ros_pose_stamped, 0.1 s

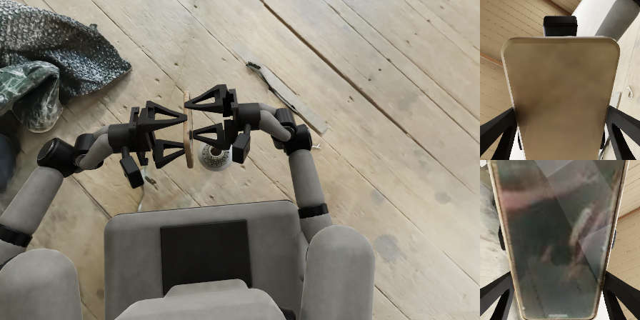R 359 6 329, 0 100 0, 51 0 86, 76. L 326 23 348, 1 -100 0, -50 -1 -86, 76. Camera 147 -33 971, 19 -8 -98, -8 -99 6
right_pose: {position: {x: 0.3588, y: 0.0057, z: 0.3288}, orientation: {x: -0.184, y: -0.682, z: -0.682, w: 0.187}}
right_gripper: {position: 0.0762}
left_pose: {position: {x: 0.3264, y: 0.0229, z: 0.3475}, orientation: {x: 0.190, y: -0.680, z: 0.685, w: 0.180}}
left_gripper: {position: 0.0763}

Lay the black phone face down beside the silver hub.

right_pose: {position: {x: 0.3588, y: 0.0056, z: 0.3289}, orientation: {x: -0.184, y: -0.682, z: -0.683, w: 0.186}}
right_gripper: {position: 0.0355}
left_pose: {position: {x: 0.3264, y: 0.0227, z: 0.3477}, orientation: {x: 0.190, y: -0.681, z: 0.684, w: 0.180}}
left_gripper: {position: 0.0353}
